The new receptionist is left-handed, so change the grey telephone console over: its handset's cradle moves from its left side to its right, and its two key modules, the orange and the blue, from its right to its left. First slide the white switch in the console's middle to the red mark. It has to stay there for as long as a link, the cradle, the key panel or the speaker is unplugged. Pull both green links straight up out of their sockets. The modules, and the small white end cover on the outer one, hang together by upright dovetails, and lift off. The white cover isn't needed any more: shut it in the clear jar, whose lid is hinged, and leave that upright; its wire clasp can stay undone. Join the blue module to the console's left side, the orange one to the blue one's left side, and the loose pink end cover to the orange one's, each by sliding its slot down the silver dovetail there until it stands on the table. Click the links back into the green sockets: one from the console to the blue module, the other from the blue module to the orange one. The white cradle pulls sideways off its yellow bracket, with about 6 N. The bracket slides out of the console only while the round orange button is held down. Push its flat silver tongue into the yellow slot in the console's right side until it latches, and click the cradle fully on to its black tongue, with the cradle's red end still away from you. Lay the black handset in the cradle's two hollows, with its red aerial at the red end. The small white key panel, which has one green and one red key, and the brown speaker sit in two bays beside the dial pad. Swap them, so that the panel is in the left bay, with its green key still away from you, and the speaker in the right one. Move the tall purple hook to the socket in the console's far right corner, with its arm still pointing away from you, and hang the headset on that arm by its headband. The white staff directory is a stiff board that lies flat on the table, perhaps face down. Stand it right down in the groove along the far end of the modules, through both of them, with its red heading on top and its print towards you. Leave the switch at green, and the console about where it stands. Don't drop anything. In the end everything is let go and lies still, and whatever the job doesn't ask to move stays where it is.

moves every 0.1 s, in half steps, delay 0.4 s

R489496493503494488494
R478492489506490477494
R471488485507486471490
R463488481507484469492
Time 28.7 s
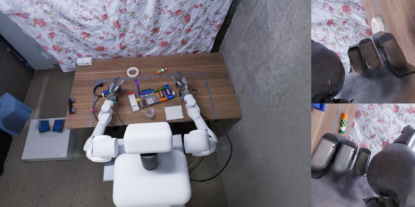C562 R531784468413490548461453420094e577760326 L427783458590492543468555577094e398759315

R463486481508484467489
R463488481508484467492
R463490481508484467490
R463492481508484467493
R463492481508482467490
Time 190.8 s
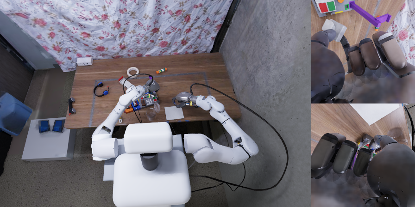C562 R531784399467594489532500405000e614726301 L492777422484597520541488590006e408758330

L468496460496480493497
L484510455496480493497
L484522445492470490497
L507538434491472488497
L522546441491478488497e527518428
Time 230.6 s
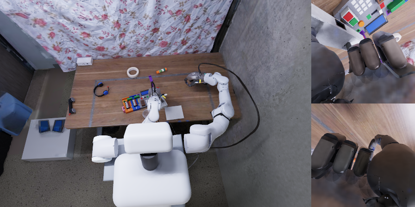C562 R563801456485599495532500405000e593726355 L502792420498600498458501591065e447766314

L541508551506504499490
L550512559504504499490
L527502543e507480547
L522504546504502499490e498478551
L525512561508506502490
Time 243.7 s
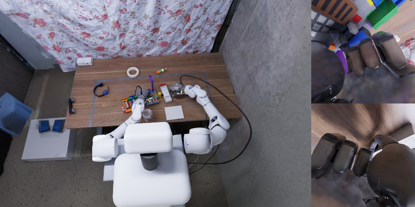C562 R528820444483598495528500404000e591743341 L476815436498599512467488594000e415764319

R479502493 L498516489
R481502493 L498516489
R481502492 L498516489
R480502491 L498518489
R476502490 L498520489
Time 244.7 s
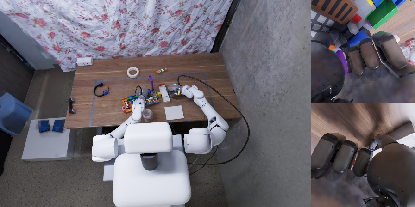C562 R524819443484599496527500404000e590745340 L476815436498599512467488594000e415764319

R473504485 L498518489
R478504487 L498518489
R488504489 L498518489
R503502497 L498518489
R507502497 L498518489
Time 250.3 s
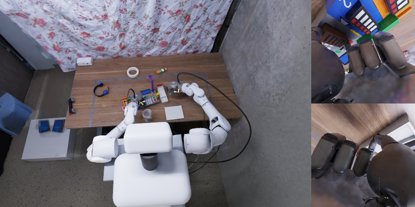C562 R522810442483598495528500404000e593743339 L465813421500600501464499593048e403763310

L500502500
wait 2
R483478494503500497517 L500490500
R466454486503500495517 L500480500
R464456487504498499511 L500480502
R457472484505498497522 L499472504
R444484476504498491521 L497466505
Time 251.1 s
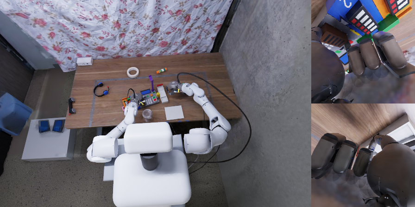C562 R522809442484599495528500404002e593743339 L465813421500600500464500593048e403763310

R437486473503496495510 L496466507
R431492469503496495524 L496480507
R439500473504498493523 L497490505
R431502469503496495511 L495494503
R448502477 L495494503
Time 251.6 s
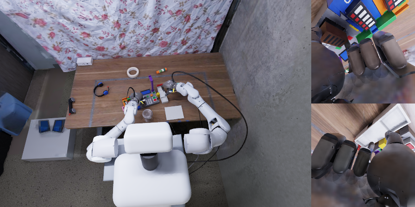C562 R512802438490599499528502404034e592745338 L465808420501600499464501593048e403762311

R459504482502498499500 L495494503
R468508488 L497496503
R470510487500498498500
R477512486
R480508491500498498500
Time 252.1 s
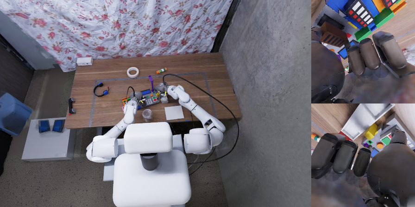C562 R500802433496600502529503404056e586749338 L465807420501600499464501593048e403762311

R481506492
R480506491
R481506493502498499500
R485506494
R489502493
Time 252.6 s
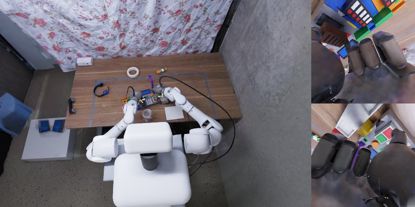C562 R495804431498600503529504404056e583751338 L465806421500600500464500593048e402762311

R493500496
R494500499
R496502499
R496502499
hold
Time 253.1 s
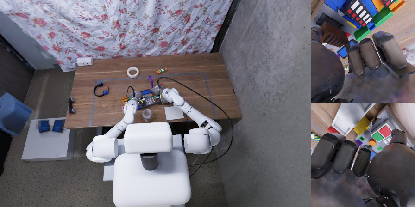C562 R493805430499600504530505405056e582752338 L465806421500600500464500593048e402762311

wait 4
R500512500
R500520500
R502526499
R503522497
R501520496
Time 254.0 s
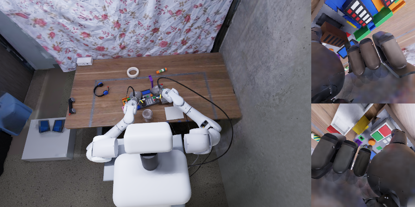C562 R492805430498600504530505405056e582752338 L465806421500600500464500593048e402762311

R501518496
R501520496
R501516496
R501512496
R500510498
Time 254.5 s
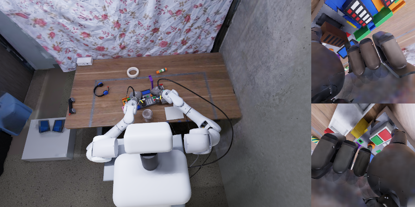C562 R492809431498600505530505405056e581753338 L465806421500600500464500593048e402762311

R500508498
R501504496
R501502496498500500460
R500502498498500500460
R500500500498500500460
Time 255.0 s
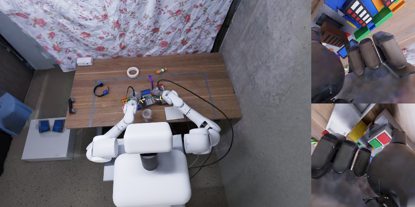C562 R493812431498600505530505405056e581753337 L465806421500600500464500593048e402762311

R500500500500500500460
R500500500500500500460
hold
hold
hold
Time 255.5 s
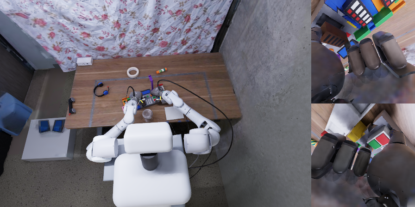C562 R493812430499600504530504405049e581753338 L465806421500600500464500593048e402762312

hold
R500488500 L488474499
R500476500 L476446498
R499474504 L477442503
R494468507 L471446501
R491466504 L462446495
R487462503 L455442500
R468466497 L445460497
R451472490 L432478494
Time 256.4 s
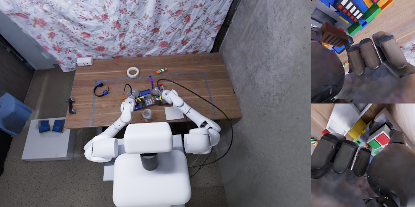C562 R492809429499600503531503405049e581753338 L461798420500600499464501593048e398759312

R439478481 L425488495
R435488479 L423494494
R437496481 L426498493
R441500482 L432502494
R456502486 L449502496
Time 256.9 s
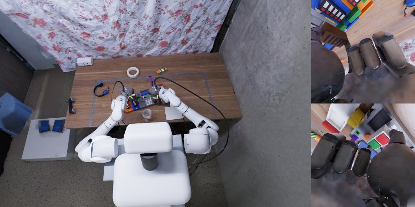C562 R486803428499600503530503405049e577754340 L448789419501600499464501593048e388753309

R469510491 L460508495
R479516495 L468512495
R482516496 L470514495
R486514497 L476512496
R488512497 L480510497
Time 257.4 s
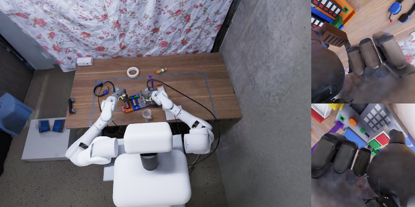C562 R473803423499600504530504405049e569757341 L433788418501600500464500593048e380747301

R490510498 L484508496
R490508498 L484508496
R490510498 L486508497
R490510498 L486508497
R494506499 L492506498
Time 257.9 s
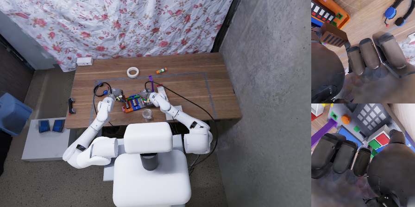C562 R470807422499600504531504405049e567758340 L427790418500600500464500593048e378745298

L497504497
hold
hold
hold
hold
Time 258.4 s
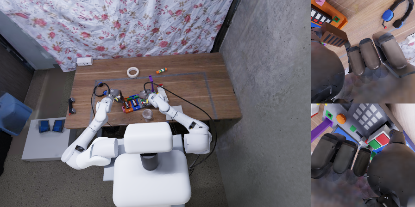C562 R468808422499600503531504405049e565759340 L424791417500600500463500593048e377744296

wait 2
R500500498502502511490
R503502497505504522490
R511508496505504515490
R512512495500502508490
R505508497
R506506499
R506504499499500496490
R506502499498500491490
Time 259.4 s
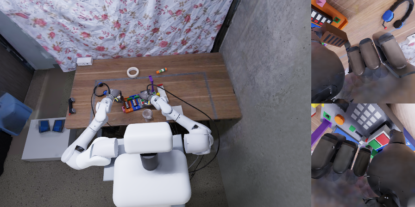C562 R468809421488599507528510404049e568760335 L424791417500600500464500593048e377744296

R500502502497500485490
R496504501494500480490
R493508503497500487490
R495512503
R500508502
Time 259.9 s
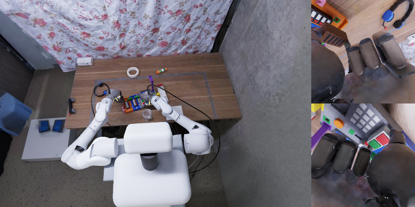C562 R469810421491599506528508404049e568760335 L424791417500600500464500593048e377744296

hold
hold
hold
R500500500500500500515
R500500500500500500515
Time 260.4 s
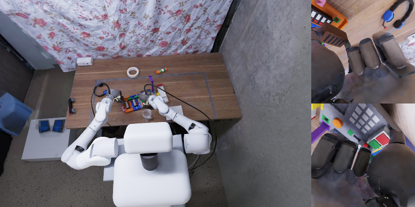C562 R468812421499600504528504404049e565760338 L424791417500600500464500593048e377744296

R500500500500500500512
hold
hold
hold
R502472499
R506444499
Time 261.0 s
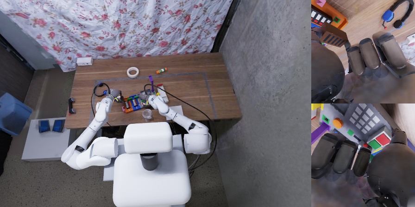C562 R468812421499600504528504404058e565759338 L424791417500600500464500593048e377744296

R531448507 L527492506
R555468513 L557484511
R557490509 L565482511
R560494506 L568488510
R569494504 L571492513
R580494509 L582492511
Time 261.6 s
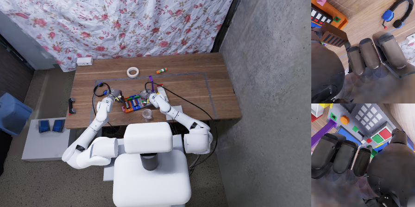C562 R472805421498600504529504404058e568758339 L427791418499600500463500593048e378745298

R556496507 L558494507
R556496505 L557498509
R565496503 L563500513
R582496509 L580500511
R558496507 L556502507
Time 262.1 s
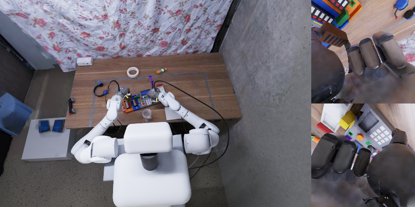C562 R487804422499600504529504404058e580754335 L442788420500600500463500593048e386752308

R556496505 L556502507
R563494503 L561502512
R583494507 L580502511
R558496506 L556502507
R558496506 L554512507500502500490
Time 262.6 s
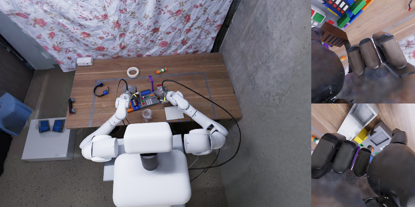C562 R501803423498600504529504404058e590749331 L456788423500600500463500593048e395756316

R563496503 L557522511
R582496509 L572530509
R560498506 L548522505
R556500505 L540532505
R555498503 L539546509
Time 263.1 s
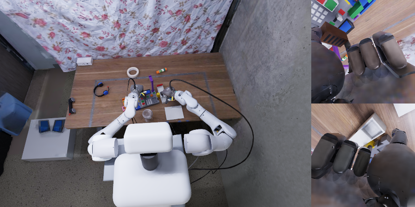C562 R516802424498600504529504404058e599743327 L470789426500600501463499593048e405760322

R563498505 L543552502
R549498503 L533542500
R526500502 L524534502
R510500500 L520530503
L517528498
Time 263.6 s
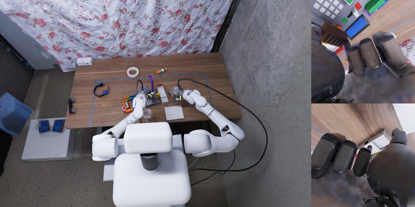C562 R530801425498600504529504404058e606735323 L482797428500600501464499593048e415762325

L515524497
L513520499
L513516499
L511516498
L511516498
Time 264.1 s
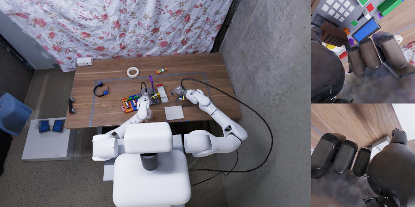C562 R535801425499600504528504404058e608733322 L487805429500600501464499593048e420764324

L511516498
L509510498
L507506497
L504502499
L504502499
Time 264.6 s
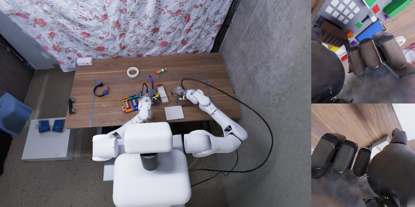C562 R535801425499600504528504404058e608733322 L489808429500600501464499593047e422764324

L502500499
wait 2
L503502497510502492490
L503504495520504486490
L493516488512502491490
L492518490505500495490
L495510497
L495508497
